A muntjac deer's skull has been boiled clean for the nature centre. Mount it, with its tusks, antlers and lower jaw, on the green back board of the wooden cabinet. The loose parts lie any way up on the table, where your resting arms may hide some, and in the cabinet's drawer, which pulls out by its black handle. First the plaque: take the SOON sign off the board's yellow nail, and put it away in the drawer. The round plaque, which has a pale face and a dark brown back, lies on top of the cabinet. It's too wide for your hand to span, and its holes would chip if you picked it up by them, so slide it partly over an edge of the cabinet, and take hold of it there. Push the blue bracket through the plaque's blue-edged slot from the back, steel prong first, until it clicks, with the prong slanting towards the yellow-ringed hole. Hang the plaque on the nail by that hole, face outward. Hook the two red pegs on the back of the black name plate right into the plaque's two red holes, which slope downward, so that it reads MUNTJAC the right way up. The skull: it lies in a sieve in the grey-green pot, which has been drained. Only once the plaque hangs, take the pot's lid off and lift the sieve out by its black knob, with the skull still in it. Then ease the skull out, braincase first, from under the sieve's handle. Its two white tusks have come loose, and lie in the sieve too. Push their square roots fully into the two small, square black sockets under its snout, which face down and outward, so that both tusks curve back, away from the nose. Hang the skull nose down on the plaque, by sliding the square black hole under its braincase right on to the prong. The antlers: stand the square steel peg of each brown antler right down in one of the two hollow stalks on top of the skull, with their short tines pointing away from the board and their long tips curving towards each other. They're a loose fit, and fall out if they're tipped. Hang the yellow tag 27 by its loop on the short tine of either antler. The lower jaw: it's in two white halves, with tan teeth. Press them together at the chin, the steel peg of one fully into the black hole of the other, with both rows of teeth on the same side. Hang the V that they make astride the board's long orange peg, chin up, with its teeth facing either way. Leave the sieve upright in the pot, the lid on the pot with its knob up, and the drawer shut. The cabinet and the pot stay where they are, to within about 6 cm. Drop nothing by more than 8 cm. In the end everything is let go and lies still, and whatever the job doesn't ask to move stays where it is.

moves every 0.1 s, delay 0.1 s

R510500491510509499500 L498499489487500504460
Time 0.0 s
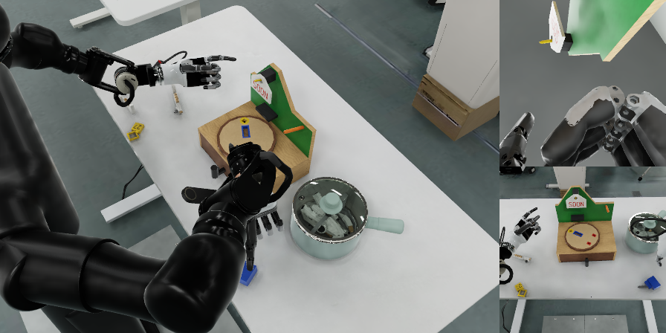C553 R503711352467574441502563578089e487630300 L485707483577443471557540572094e376679469

R521500482521519499500 L496497478473500507460
R527501470523524499500 L494496473469501508468
R526501468523525499500 L493496474469500508485
R525502469523524499500 L494496474469500508495
R526502468522524499500 L494496473469501508500
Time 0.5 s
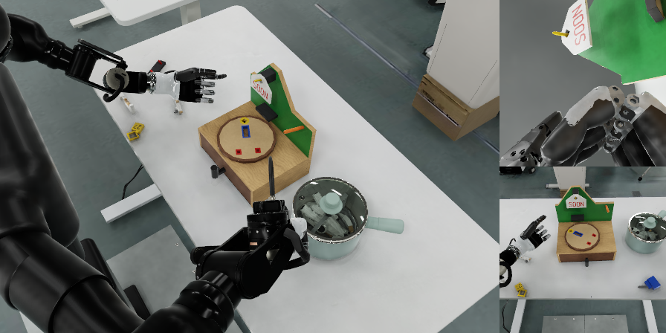C553 R513710346457589486530529591089e478632281 L483706472584446500548576543038e368676472

R522502472518520499500 L494497474469500508500
R517503476513516499500 L494499474470500509500
R508502486507509500500 L495502473470501509500
R502502492501503500500 L495503474469500508500
L495507474469500508500
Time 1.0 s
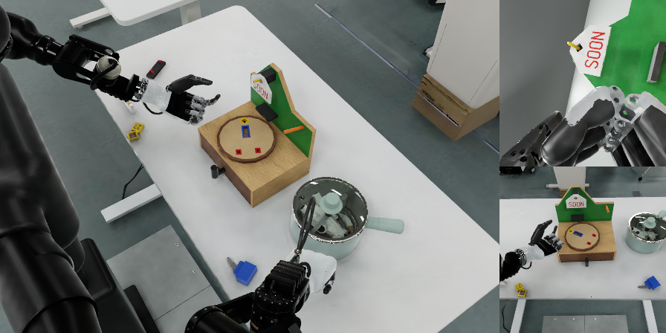C553 R522710337459589520553506584089e468631271 L481706458592469526534594492038e364675472

L495510473469500508500
L495513473469500508500
L495516473469500508500
L495520474469500508500
L495522475469500508500
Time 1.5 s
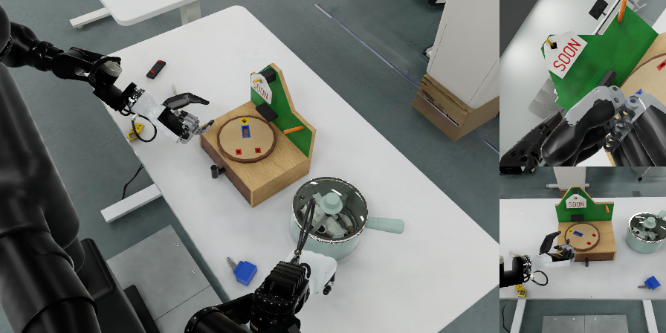C553 R522710336459589520554506584089e468631271 L478713444594502535520577440038e363680469

L495525475469500509500
L496527474469500509500
L496528473468500509500e508510492
L495529473467499509500e510509492
L498528477472500508500
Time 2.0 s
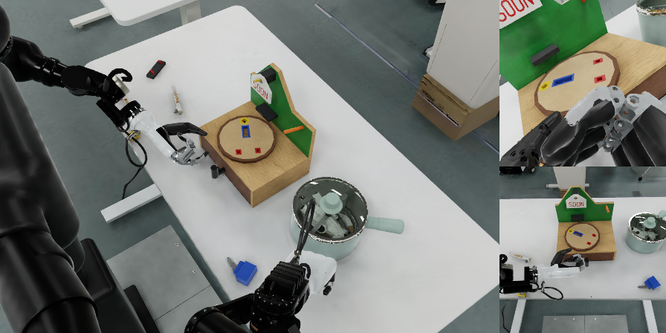C553 R522710336459589520554506584089e468631271 L475726430591535523511532406038e365687465

L500527479475500507500
L504522486482500505500
L507518490489500504500e520502494
L513514496495500502500e523498497
L516513500
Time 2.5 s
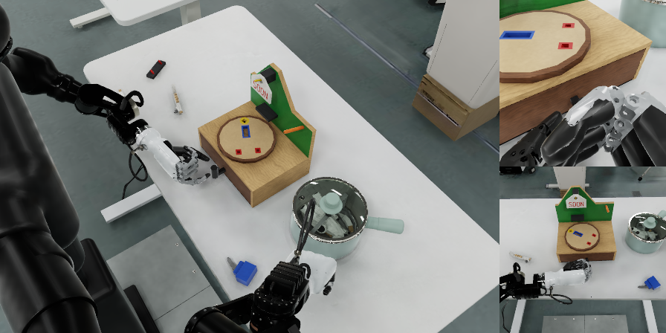C553 R522710336459589520554506584089e468631271 L477738423586550509510500401038e372691460

L510507500
L503502499
hold
hold
hold
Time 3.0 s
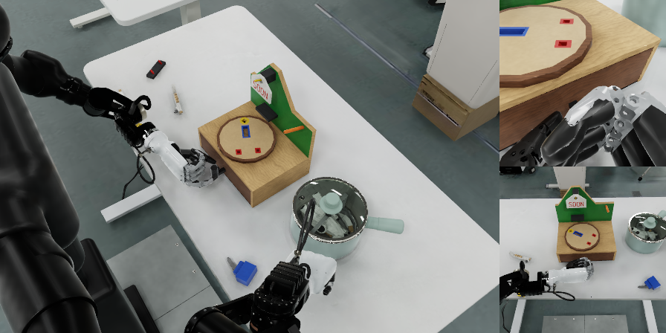C553 R522710336459589520554506584089e468631271 L480740423586550508510499400038e377692458

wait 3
L500500499500500500464
L500499499500500499464
L496500497501500499489
L492500494500500500489
L484500488500500500489
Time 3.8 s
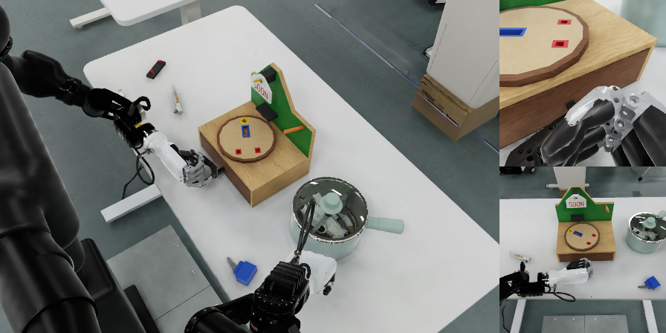C553 R522710336459589520554506584089e468631271 L479740422587549509510500400016e376692458

L479500485e484497507
L476500482e483496507
L475500482
L475500482
L475500482
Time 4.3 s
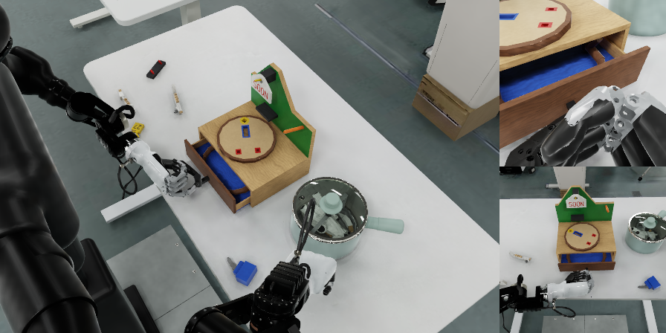C553 R522710336459589520554506584089e468631271 L469740415587549509510501401016e368691460

L475500482
L475500482
L481500486
L487500490
L493500494
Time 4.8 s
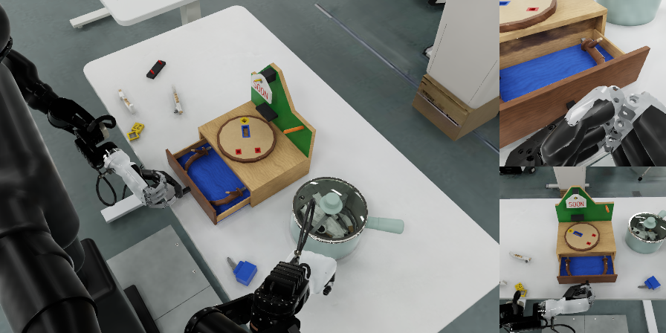C553 R522710336459589520554506584089e468631271 L458740408587549509510500401016e361692460

L497500497
L498500498
L498500498
L498500498
L499500498
L499500498
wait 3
L499500499499500501527
L499500499499500500527
L499500499500500500514
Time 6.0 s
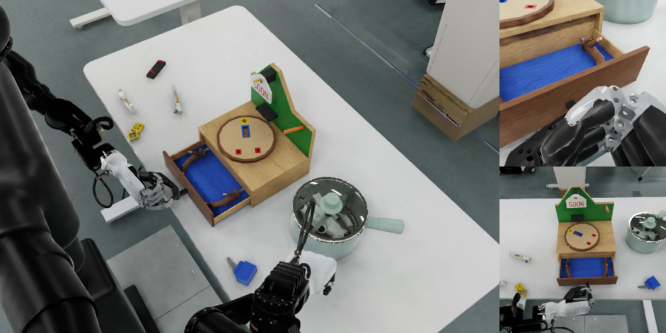C553 R522710336459589520554506584089e468631271 L457740406587549508510500400024e360692460

L501501502500500500505
L501501502
L501500503
L501500502
L491491502
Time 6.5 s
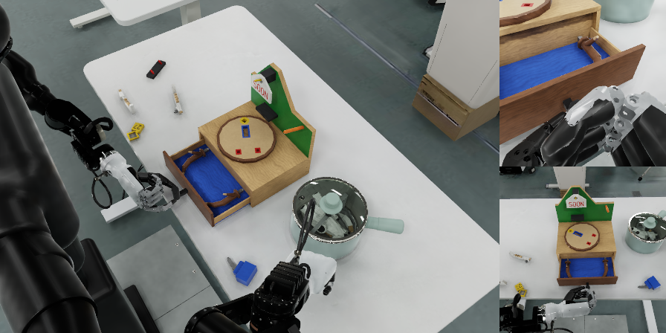C553 R522710336459589520554506584089e468631271 L457740406587550508509499400031e359691460

L481482501
L488480509501497499540
L501479516502495498540
L520473526503491495533
L533469533503489493519
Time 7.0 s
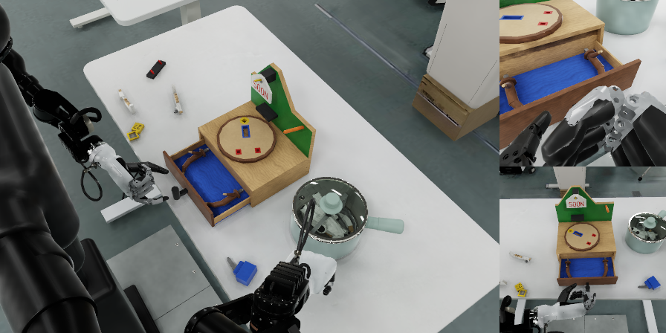C553 R522710336459589520554506584089e468631271 L454730408587547512514500401071e354687463

L539468535503489492509
L540470535503489493500
L541471535503489493500
L541470535503489492500
L541470534503489493500
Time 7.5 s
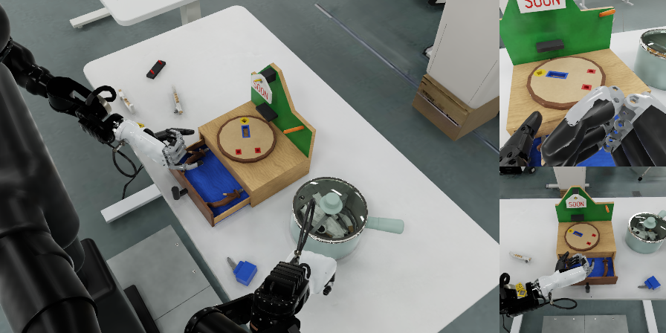C553 R522710336459589520554506584089e468631271 L473715425588535531532502405083e361687464

L541470534502489493500
L541469534502489492500
L541470535503489493500
L541470534503489493500
L541469534502489492500e532501490
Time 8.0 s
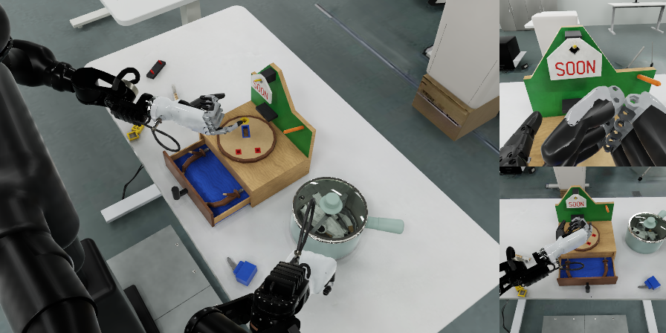C553 R522710336459589520554506584089e468631271 L494701442584522549550501413083e373688463

L524481520501494495500
L507493507
L501499503
L501499503
L500499503
L500499503
L501499503
L501499503
L500499503
L500498503
L500498503
L500499502
L501499503
L501499503
L500499503
L500498503
L500498503
L500499503
L501499503
L501499503
L500499503
L500498503
L500499503
L500499503
L501499503
L507502508
L513506513
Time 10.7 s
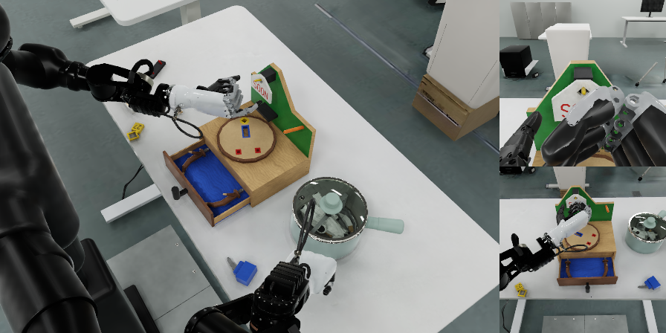C553 R522710336459589520554506584089e468631271 L502695448582517555556499417084e381688460

L515506515501498500500
L515506514
L511504510
L508503508
L504501505500499500460
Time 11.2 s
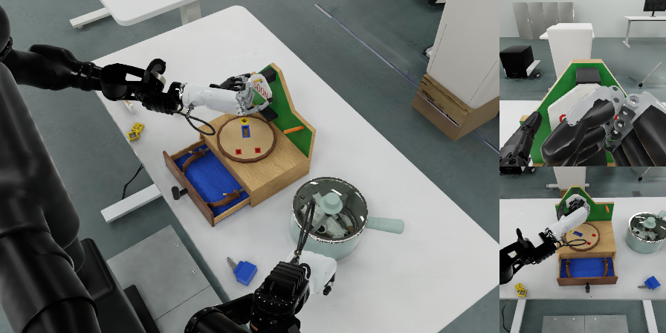C553 R522710336459589520554506584089e468631271 L508698454581517556557500418084e387687458

L502499503500499500460
L501498502500499500460
L501498502500500499460
L500498502500500499460
L500499503
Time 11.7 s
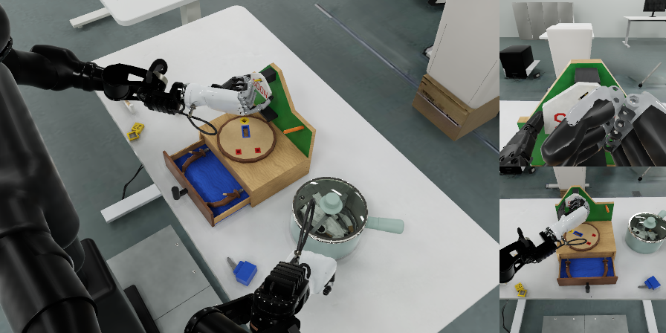C553 R522710336459589520554506584089e468631271 L509699454581517556557500418075e388687458

L500499503
L500499503
L500499503
L500499503
L500499503
L500499502
L500500502
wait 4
R497503524503504502460 L495497497
R495507547505508504460 L489495492
R490509559506507505471 L485494489
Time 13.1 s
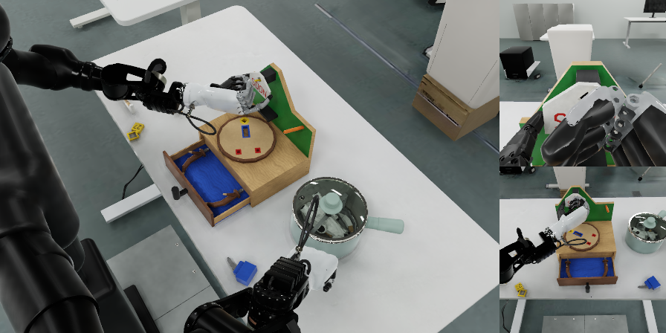C553 R522711342459588525559504581059e470632273 L508698453581516556557500418075e387688458

R489509560506507505489 L484493489499499501490
R489509560506507505500 L485503477492492502490
R488510560506507504500 L486514465485486502490
R488510560506507504500 L487523453481485504490
R487510560506506505500 L488526453480485506490
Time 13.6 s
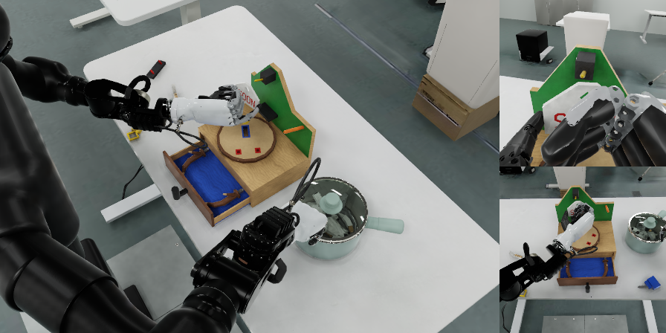C553 R519715371459581542572500569038e482639286 L500699443571526566569492428075e382694453

R488510560506507505500 L485527458479490509490
R487510561506507505500 L483527466480495512490
R486510561506507505500 L478528476480501517490e493503498
R486510561507507505500 L474528480479506520490e489501507
R486510561507507505500 L472528488480510521490
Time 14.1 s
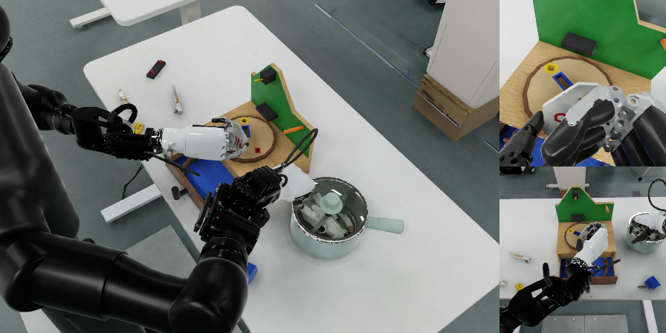C553 R516719400462572558583499556038e490650306 L491714426552565556580487441075e381702440

R486510560506507505500 L472529491480512522490
R487508549505505504500 L476528496484510519490e487503500
R488506537503504503500e496505535 L481526498487508515490e489508487
R493504519501502502500e498497521 L486528496490504510490
R496496511 L492526497494502506490
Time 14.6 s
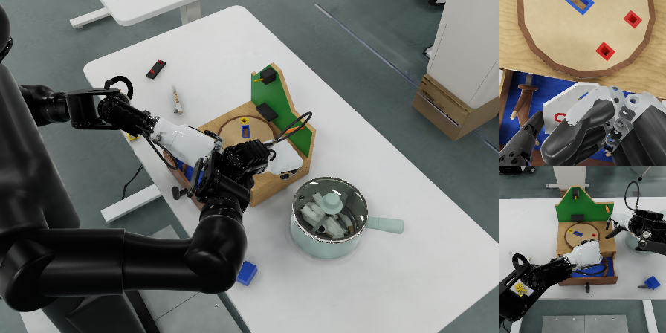C553 R512723421465565567589501546038e490658325 L479729422532591524572493430075e375703442

R499497504 L496529497497502504490
R499499502 L498530499
L498523499
R499500502e501490505 L499515498
R498500502e501490505 L500506498e498503492
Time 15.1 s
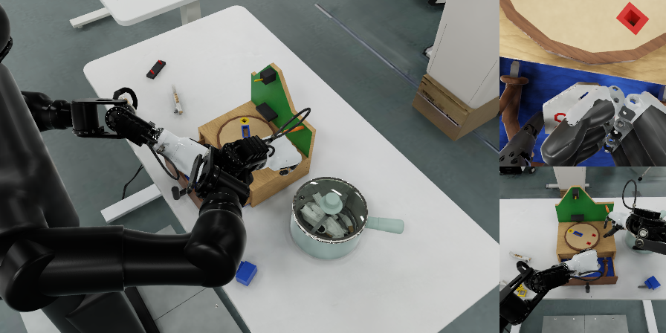C553 R512724422464565567589501546038e490657327 L477742422528594520571494429075e373704439

R500493505 L499502498e498503492
R499496503 L500500498
R498498502
R499499502
R499499502
R499499502
R499499502
R499499502
R499499502
R499499502
R499499502
R499499502
R499499501
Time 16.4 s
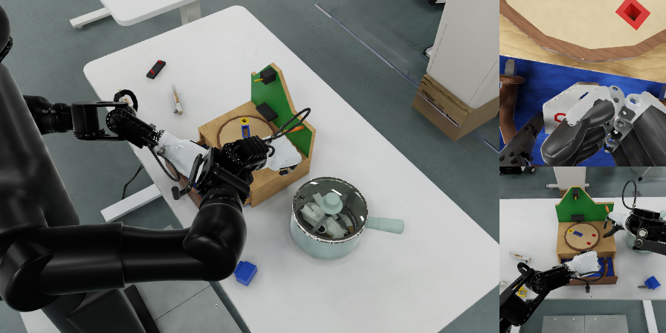C553 R512723423465565568589500546038e490654328 L477743421528594520570494429075e373705437

hold
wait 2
L499500500500500500519
L499500500500500500519
L500500500500500499514
L500500500500500499505
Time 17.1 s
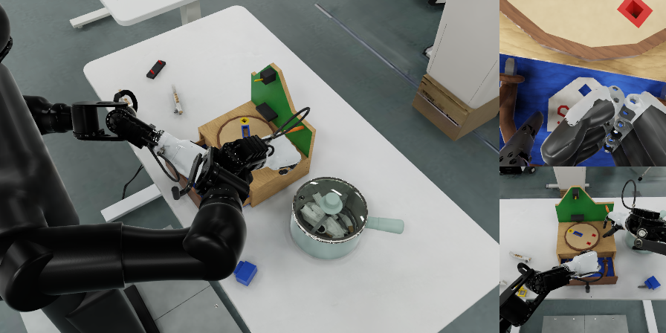C553 R512723423464564568589500546038e490654328 L477743421528594520570494429082e372705437

hold
hold
hold
R500508500 L499484499
R500516500 L498468498
R498521499 L498461501502500498500
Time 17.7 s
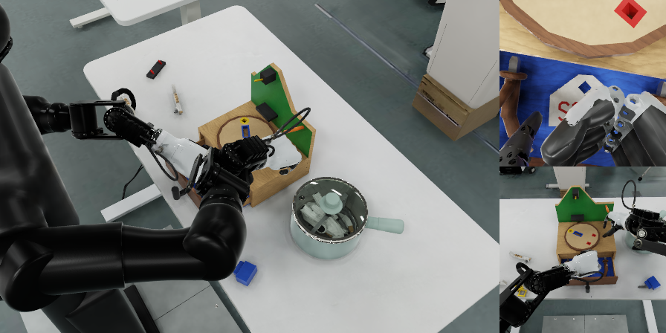C553 R512724423465564568589500546038e490655329 L477739421528594520571494429083e372705437

R497520499 L496463503504501496500
R497512500 L493465509510503492460
R497506501e500496505 L491466515515505488460
R495502506e499493509 L487470520521507485468e473488528
R492497512 L485471524525507482486e466484530
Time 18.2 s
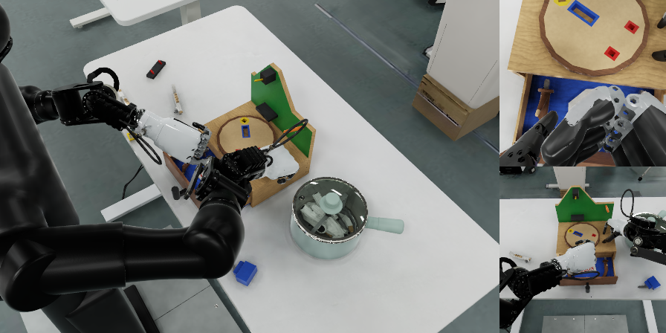C553 R511731423464565568589501546038e489658331 L474720425543583534566496425043e367702443

R486499516 L484473525526507482500
R484501517 L484475525525508483500
R481500520 L485478525525508484500
R480500521e493495523 L486482525526508486500
R480500521e492494524 L488488522526510489500
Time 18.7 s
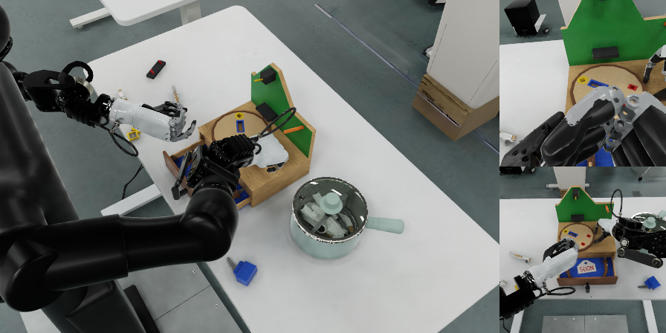C553 R505730431465565568589501546038e487658338 L467705438572541556556513418032e350693456

R480496524 L490493523526510491500
R482499519 L492499523526510494500
R484501516 L494503522527511496500
R491501509 L497507521528512498500
R496500503e497491508 L498511521528511500500
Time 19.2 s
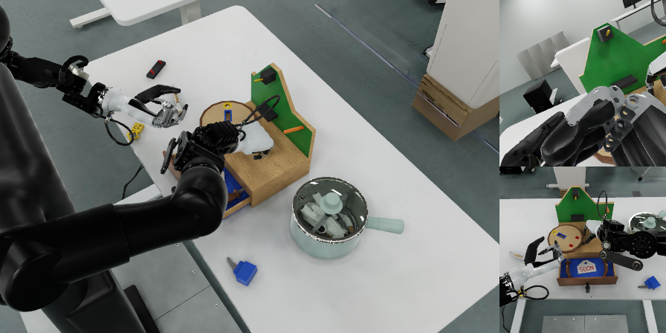C553 R497730440464565568589500546038e483657347 L463702448587502549542546422032e344681465

Re498489507 L501516519529511503500
R500496504 L502521517529512506500
R499499502 L504524517529512508500
L505526517530511509500
L506526515530511508500
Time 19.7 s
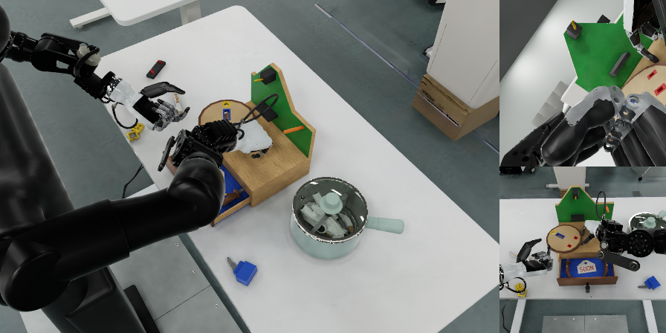C553 R497730440464564568589500546038e483654349 L463714456596491525521585451032e349673471

Re498492505 L506526514529512508500
Re498490506 L507526514529512509500
R499496504 L507526513529511509500
R499498502 L505513506516506504500
L503502501504502500500
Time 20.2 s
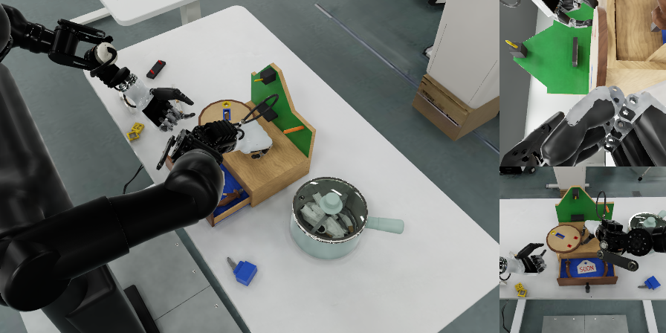C553 R497730440464564568589500546038e482652351 L465728464600500502500600498032e358670475

L502499500
hold
hold
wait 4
R501490497502500500500
R503480493
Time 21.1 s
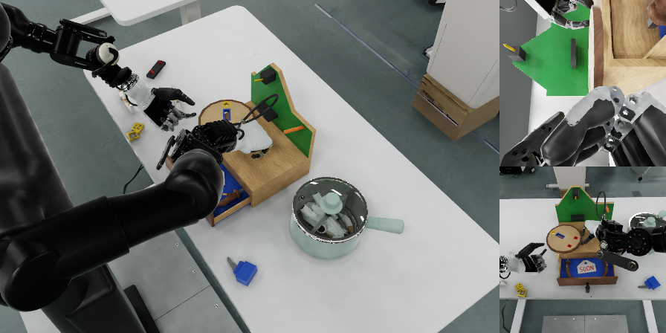C553 R496729440464564568588500547037e483652349 L466728464600500501500600500032e359670475

R508483476508498498533
R509491461513497497533
R509506441516497498515e520509440
R510510434519495497505
R511516431514495498500
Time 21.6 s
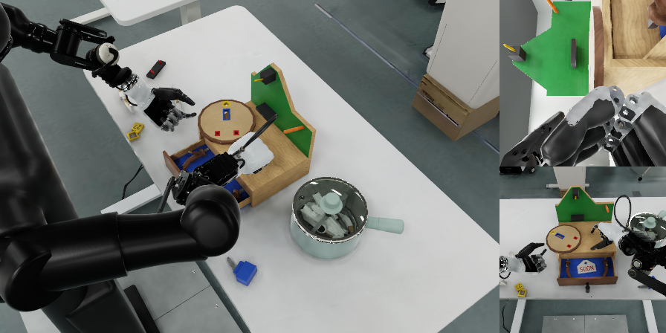C553 R496723424460549577583484553063e489651331 L466728464600500501500600500032e359670475

R513519432509496499500e494530422
R514524429501495500500
R514526427496494500500
R517519430492491499500
R517519430487490498500e487488459
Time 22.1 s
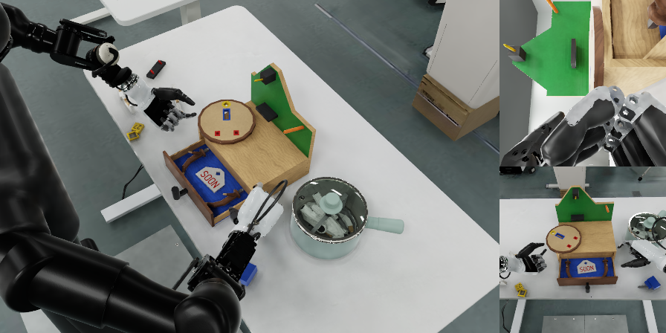C553 R499731393448542574573476565063e488658300 L466728464600500501500600500032e359670475

R519515433485490497500e488486467
R516520430482490499500
R518515437483489498500
R519512441484489498500
R513506465490494498500
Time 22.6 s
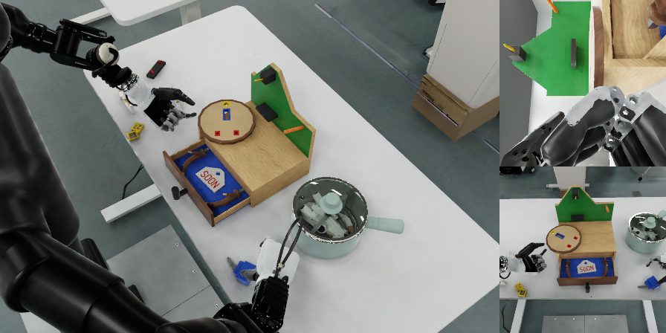C553 R505740360434560546555496584063e484651288 L466728464600500501500600500032e359670475

R508500490497500498500
R502499499
R501500498
R502500498
R502500498
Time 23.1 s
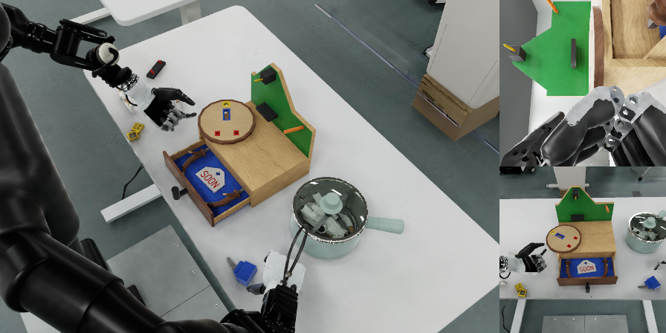C553 R507741355434563541552500585063e484650287 L466728464600500501500600500032e359670475

R502500498
R502500498
R502500498
R502500498
R501500498
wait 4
R495506503 L506505501500502501500
R490512507500499501500 L512510503500505501500
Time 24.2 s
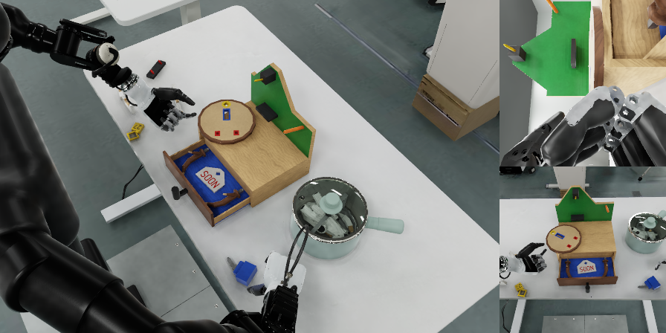C553 R507741355435564541553500585063e484650287 L466729464600500500500600500032e360670475

R486515508 L518508502500504500500
R487514508 L521505501
R489511506 L519502498
R490508505 L514501499
R494505502500499501460 L506501499500501500470
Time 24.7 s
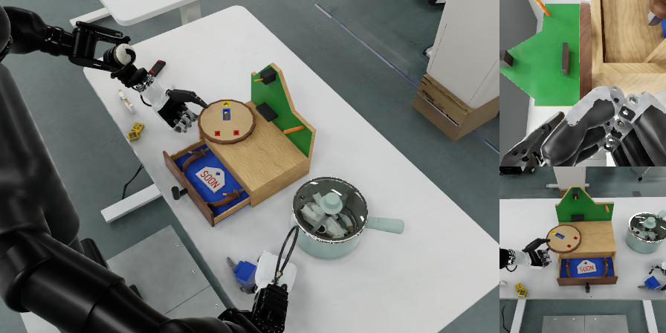C553 R503747357434563540552500585064e484653289 L475731464600500496500600499032e369672473

R497502501500499501460 L502500500500501500470
R499501501500500500460
R498501501500500500463
R498501501500500500463
R498501500500500501463
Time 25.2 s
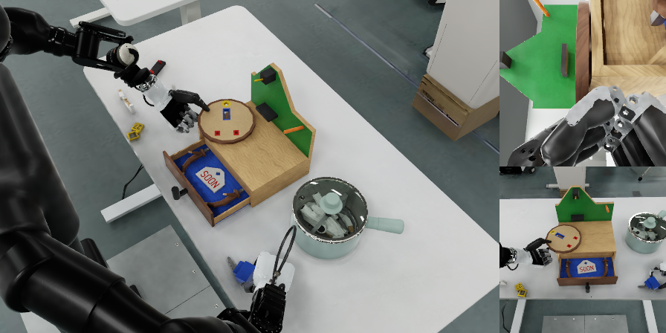C553 R502747358434563540552500585042e484654289 L476732464600500495500600499008e371673473

hold
hold
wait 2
R498488502 L499487499
R498475503501499500490 L497474498501501498497
R497461514507498500490 L491460491504507490497
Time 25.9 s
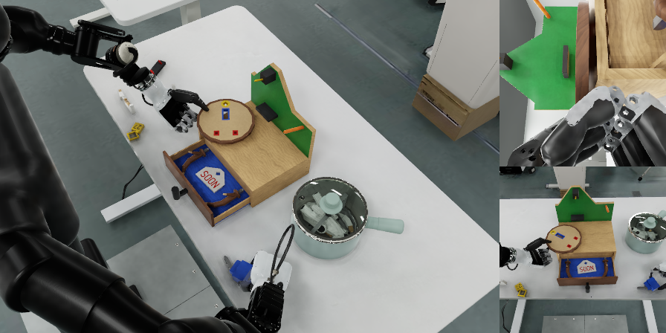C553 R500745358432562540552501586042e484652289 L475729463600500494500600499008e369671474

R492455523512497502490 L483456484506511484497
R485453531515495504490 L475455478507514480497
R482452535516494505490 L471453475508517477497
R481453536516494505490 L471454475508517477497
R482456534516495504490 L473456477508515478497
